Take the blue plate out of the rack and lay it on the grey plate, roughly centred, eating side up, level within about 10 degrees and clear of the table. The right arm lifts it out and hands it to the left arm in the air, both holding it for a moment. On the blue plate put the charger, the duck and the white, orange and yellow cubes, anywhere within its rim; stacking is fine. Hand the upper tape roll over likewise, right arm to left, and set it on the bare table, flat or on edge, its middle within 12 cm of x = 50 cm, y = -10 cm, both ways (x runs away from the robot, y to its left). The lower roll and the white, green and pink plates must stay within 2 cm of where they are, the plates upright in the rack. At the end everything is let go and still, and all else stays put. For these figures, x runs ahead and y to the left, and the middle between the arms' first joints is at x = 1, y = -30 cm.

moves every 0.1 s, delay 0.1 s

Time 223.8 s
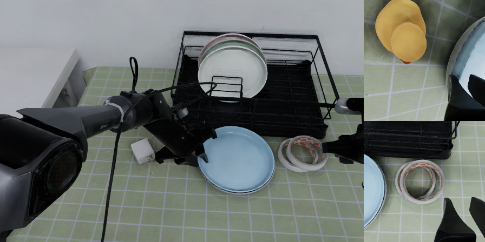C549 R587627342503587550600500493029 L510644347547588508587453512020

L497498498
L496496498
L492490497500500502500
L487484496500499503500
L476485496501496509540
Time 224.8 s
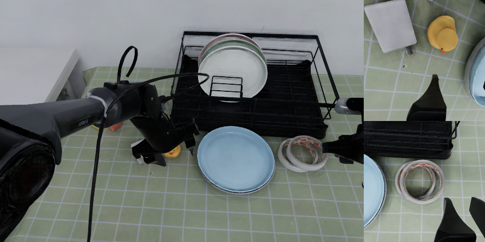C549 R587627342503587550600500493029 L494638346524596516594473520063

L457499515518490522500
L464500519519492519500
L474503520517495515500
L481505519516498512500
L490506514511500508500
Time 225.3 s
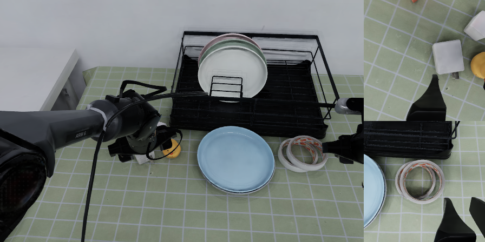C549 R587627342503587550600500493029 L476637352493592538596496529063

L496510509507501506500
L499509504503502503500
L501508501502502502500
L502506499
L502506498
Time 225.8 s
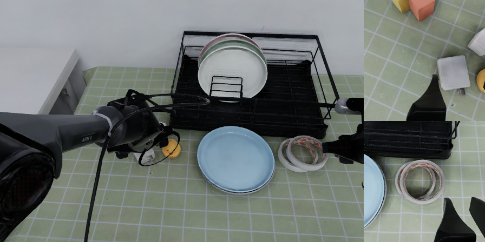C549 R587627342503587550600500493029 L474638356487588546595499530063

L503506497
L503506497
L502505498
L501503499
hold
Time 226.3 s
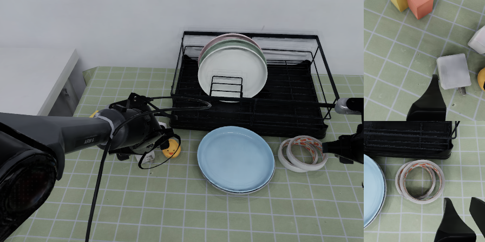C549 R587627342503587550600500493029 L474639355487588546596500528063

hold
hold
L499505502
L499509504
L497516509
L496521513
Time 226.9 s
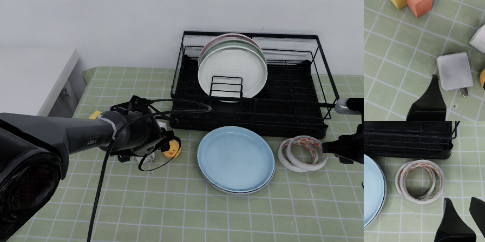C549 R587627342503587550600500493029 L475642355487588546596500528063

L496518515
L496513514
L497505511
L498500508
L499497506501499499460
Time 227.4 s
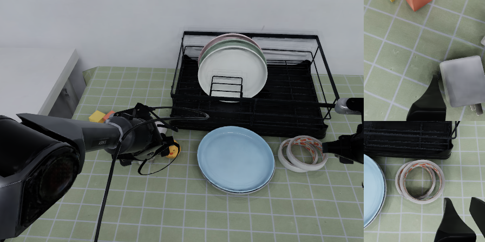C549 R587627342503587550600500493029 L474649358487588545596501527063

L499496505501499499460
L498496505501499500460
L499497503501499500460
L499497502500499500460
L499498500500500500460
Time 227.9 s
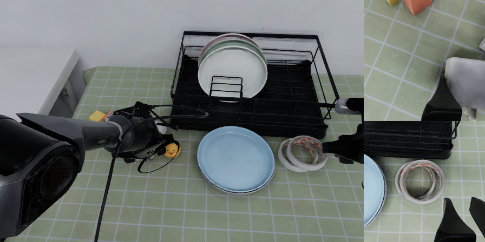C549 R587627342503587550600500493029 L474649359487588546596500527046

L499493500
L499488499
L499474499500502500490
L499461500500503501490
L506452498500510502490
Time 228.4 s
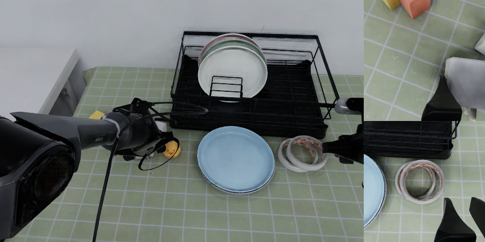C549 R587627342503587550600500493029 L474645360488588546597500526046

L513450496499517502490
L531457493499524503490
L546465491499529503490
L561476489499531502490
L570483489500532502490
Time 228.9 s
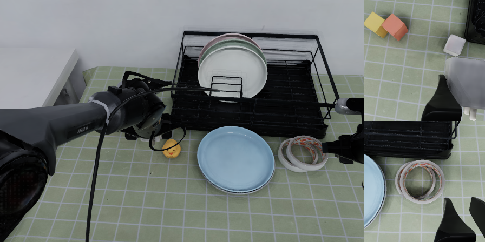C549 R587627342503587550600500493029 L483629359498589546600503499046

L574490491501531501490
L574498493501530501490
L571508497500530502490
L569514500501530502490
L558520503501527502490
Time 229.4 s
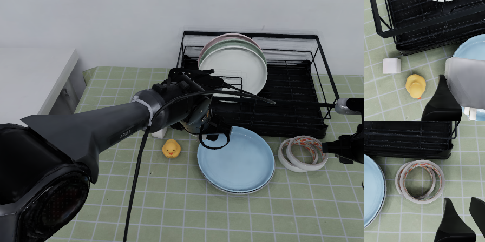C549 R587627342503587550600500493029 L513627359517588545590504457046

L548525505501524502490
L531528504500517502490
L519529501500511501490
L511525499500505500490
L509520500
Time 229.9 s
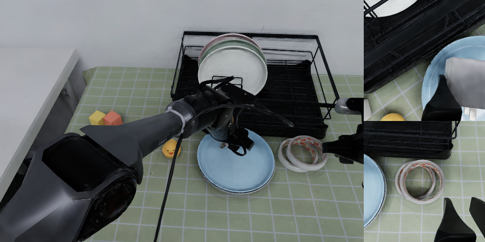C549 R587627342503587550600500493029 L527639361525589539575507435046

L508511500
L507506500
L506502499
L505501498
L505500498
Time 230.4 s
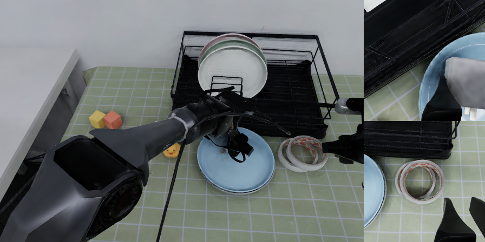C549 R587627342503587550600500493029 L528644362526588539575507434046

L505500497
L504500497
L505500497
L504500498
L503499499
hold
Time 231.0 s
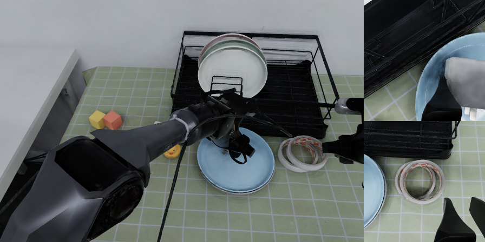C549 R587627342503587550600500493029 L529644361527588539574507433046

hold
hold
L500500500500500500514
L500500500500500500512
L500499499500500500509
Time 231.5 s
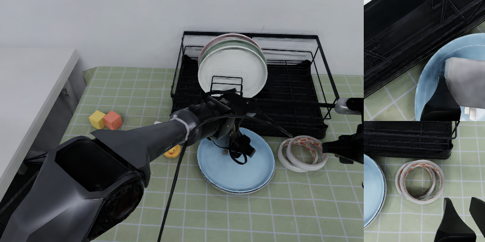C549 R587627342503587550600500493029 L529644361527588539574507433052

hold
L499495499
L499489500
L497477500
L495466499500498500500
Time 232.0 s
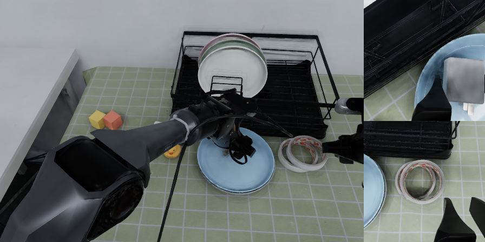C549 R587627342503587550600500493029 L530643361528588539574506433057

L482462499499493500500
L470463500499489500500
L450474500500482500500
L433485501500477500500
L426496500500474498500
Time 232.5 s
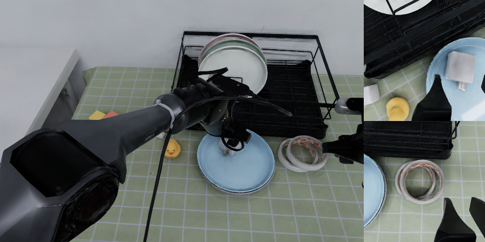C549 R587627342503587550600500493029 L521630359524588542583504444057

L427501498501474497500
L440509494501478496500
L451516492500482497500
L468516493499488498500
L480513495499492499500
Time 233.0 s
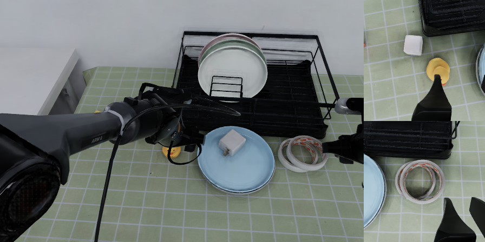C549 R587627342503587550600500493029 L495634356512588546597501474057

L490505499500496499500
L494500501
L496497502
L496497502
L496497502
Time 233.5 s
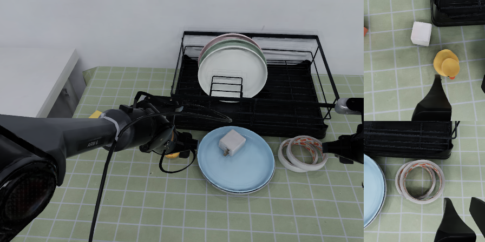C549 R587627342503587550600500493029 L492637354511588546598499479057

L496497502
L497498502
L498498502
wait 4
L500504502
L501508505
L502517510
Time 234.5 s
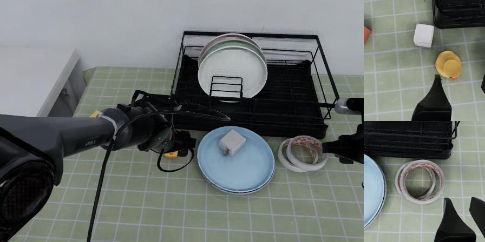C549 R587627342503587550600500493029 L491636355510588546598499479057

L503525515
L503526514
L502522511500499500500
L502514507
L502508504
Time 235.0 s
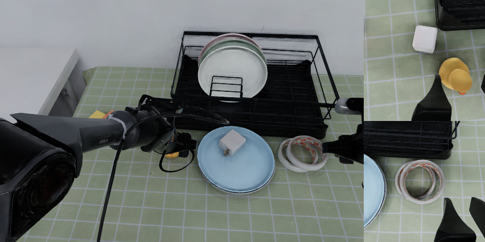C549 R587627342503587550600500493029 L491643359510588547598500479057

L502505502500500500460
L502504502500500500460
L502505501500500500460
L502505500500500500478
L501505500499500500480
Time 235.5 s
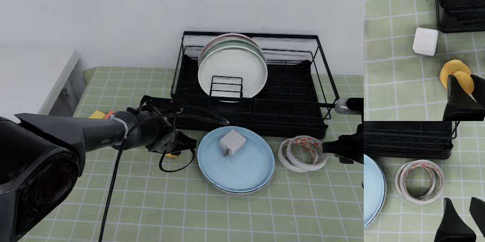C549 R587627342503587550600500493029 L492644360510587548598500480021

L501503499499500500480
L500497499500500500481
L500491499
L503478500500501500490
L506464502501502500490
L519452503502505500490
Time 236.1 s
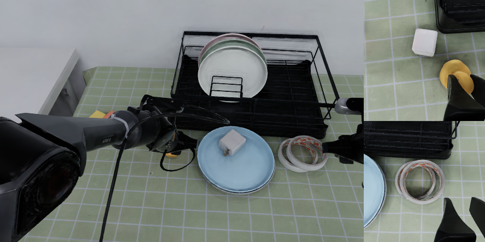C549 R587627342503587550600500493029 L492642361510588547598501479020

L530447503503509501490
L546453497504513501490
L555460492504516501490
L562470486503517501490
L564477483501518501490
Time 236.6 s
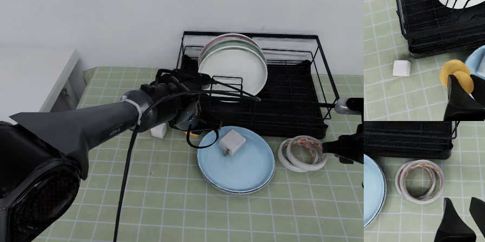C549 R587627342503587550600500493029 L508625363517584551593503464020

L564492479499518503490
L563503477498519504490
L555515478497517505490
L547523480496516506490
L531528485496512506490
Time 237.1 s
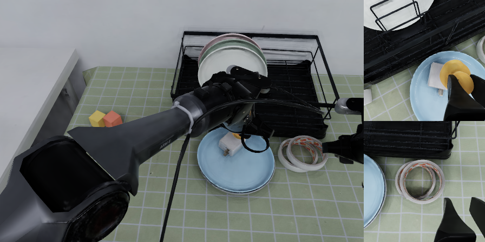C549 R587627342503587550600500493029 L535624357527585546581506441020

L519531489496508505490
L509529493497504503490
L504527496
L503521497
L504518498
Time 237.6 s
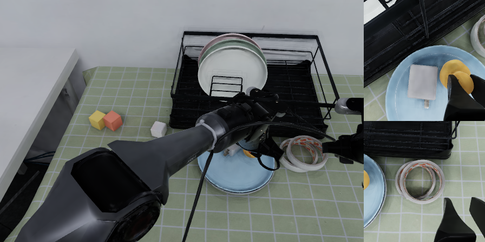C549 R587627342503587550600500493029 L541637354526588540575508434020

L503513498
L502508497
L501503497
L501502497
L501502497
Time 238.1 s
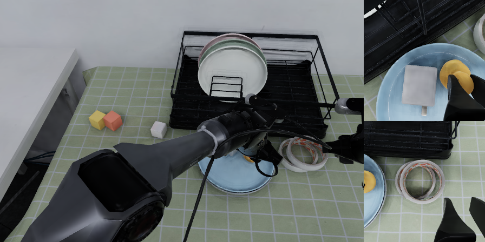C549 R587627342503587550600500493029 L542641354527588540575507434020

L501502497
L501501497
L501501497
L501500497
L501500498
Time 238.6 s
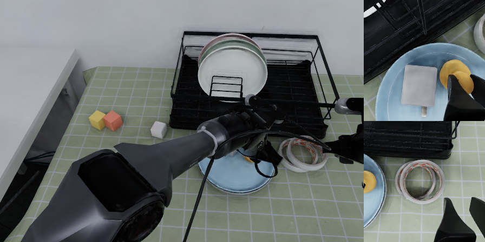C549 R587627342503587550600500493029 L542641354527588540575507434020

L501500498
L501500498
L501500498
hold
L500500498500500500518
L500500499500500500518
L499500499500500500513
L499496503
L497492505
L497487505
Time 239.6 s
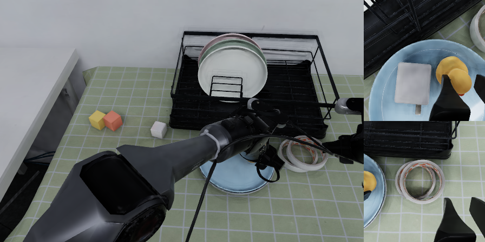C549 R587627342503587550600500493029 L542642352527588539574507433037

L493477505
L489469506500498499500
L474467510500496497525
L460470514500494496525
L442481520501491494512
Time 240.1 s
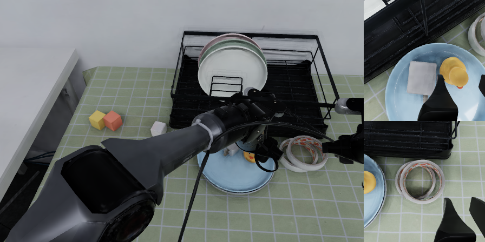C549 R587627342503587550600500493029 L538634353527588540576506435056

L433487525502489492500
L428492528503488490500
L426493530503488489500
L429497530503489489500
L432501530503489490500
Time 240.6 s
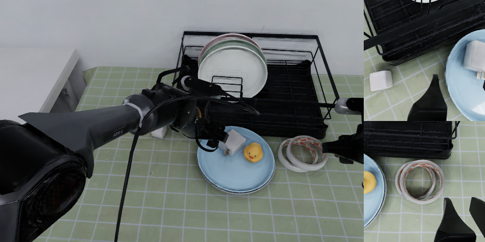C549 R587627342503587550600500493029 L509631361529585543585497448062

L439508529503490491500
L445513527503491493500
L455514523503492494500
L463518519502493496500
L474516513501495497500
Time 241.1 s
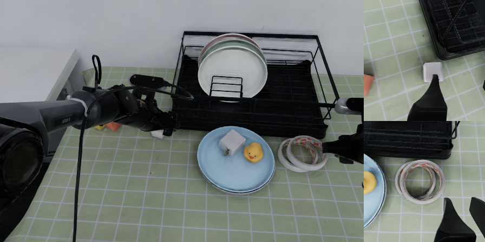C549 R587627342503587550600500493029 L486635371533581549591488460062

L482513509501497498500
L489508505
L493505503
L495504502
L495503502
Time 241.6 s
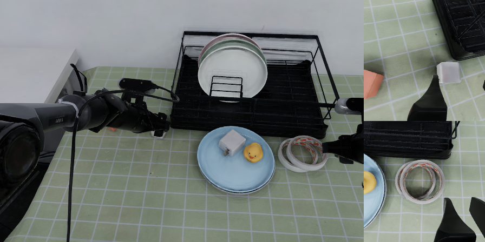C549 R587627342503587550600500493029 L482638373534579551591486461062

L494503502
L495503502
L495503502
L497503501
hold
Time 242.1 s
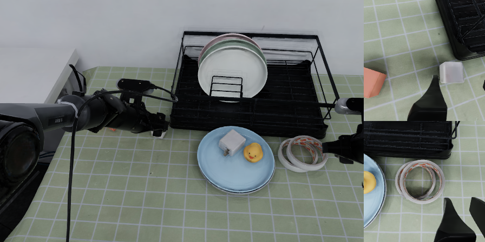C549 R587627342503587550600500493029 L481639374533579551592486463062

hold
hold
hold
L502503502
L503507505
L507514510
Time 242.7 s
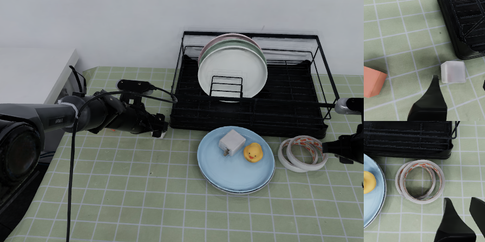C549 R587627342503587550600500493029 L481640374533579551592486463062

L511518515
L511515514
L511511511
L509504507
L507499505
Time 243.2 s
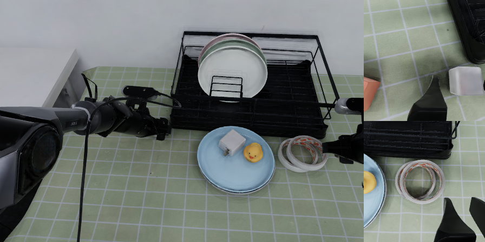C549 R587627342503587550600500493029 L482648377532580551592486464062

L506496503502502500460
L505495503502502500460
L505495503501501500460
L504496502501501500468
L503498500500501500469
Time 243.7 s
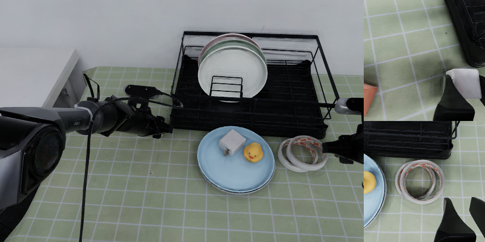C549 R587627342503587550600500493029 L483647379533579551592486463033

L501499499500501500469
L500494499
L500490499
L505480495500501500490
L510470490500502500490
L523464479499505502490
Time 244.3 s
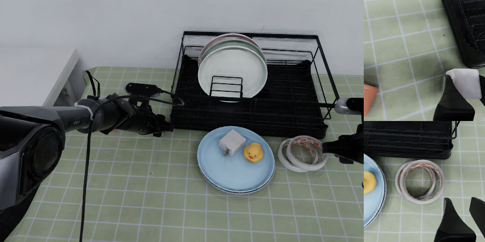C549 R587627342503587550600500493029 L484645378532579552592487463032

L533466468498507503490
L544472457498510505490
L549477451498511505490
L553480450499511506490
L554482452501510506490
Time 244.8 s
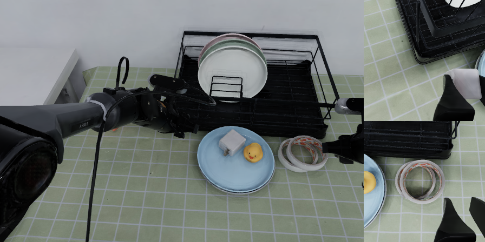C549 R587627342503587550600500493029 L501632365534581547587491451032

L556487456503510506490
L557491459504510506490
L557499464505509506490
L558503469506508505490
L548514477505506504490
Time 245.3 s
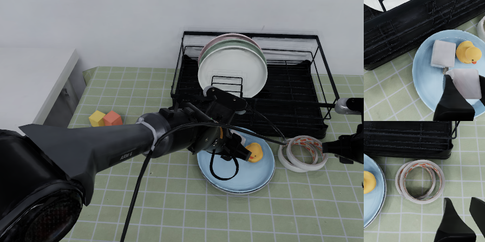C549 R587627342503587550600500493029 L527628348536581546578501438032

L537524483503504503490
L521531492502502502490
L511532499
L505527503
L503522505
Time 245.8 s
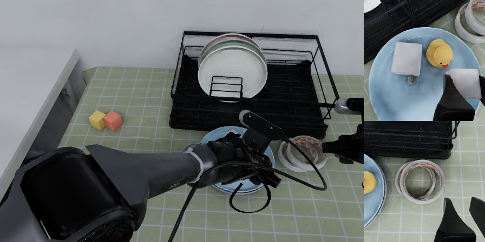C549 R587627342503587550600500493029 L539639342535581547574507434032

L502514504
L502508504
L501503503
L501500503
L500499503
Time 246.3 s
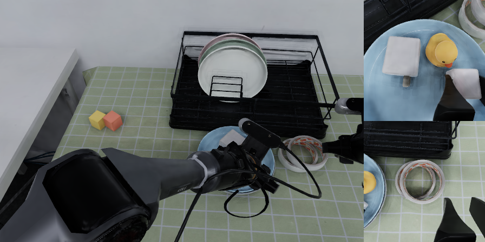C549 R587627342503587550600500493029 L539644343535581548574507434032

L500499503
L500500503
L500499503
hold
hold
hold
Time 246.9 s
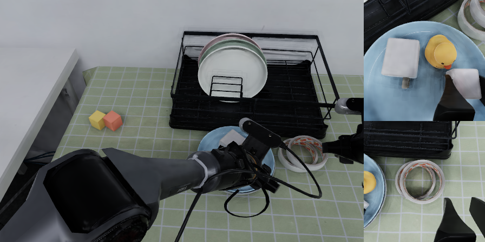C549 R587627342503587550600500493029 L540644343536580548574507433032

hold
L499500500500500500514
L499500500500500501513
L499500500500500501510
hold
L499496499
L499491499
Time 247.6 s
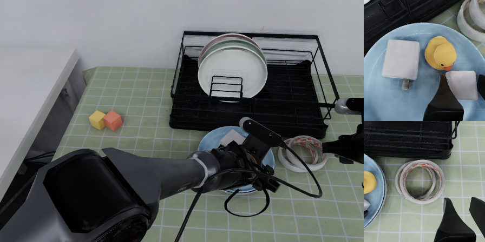C549 R587627342503587550600500493029 L540643343536580548574507433044

L497478500499499500500
L495464500499498500500
L488454504500493499517
L481450507500489499517
L468458510500482499508
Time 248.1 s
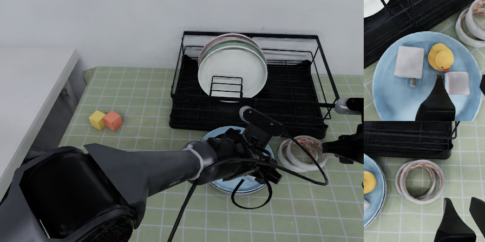C549 R587627342503587550600500493029 L539634343534580549576507435057

L459466513499477499500
L450476513499474499500
L444484511499473500500
L441492508499474500500
L440496506499474499500
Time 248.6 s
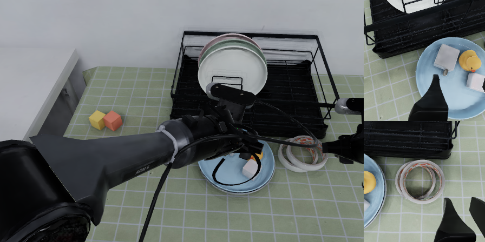C549 R587627342503587550600500493030 L522622349519580557592505462061

L440501505500476499500
L440505504500477500500
L441509503500478500500
L441510503500478500500
L442512504500478500500
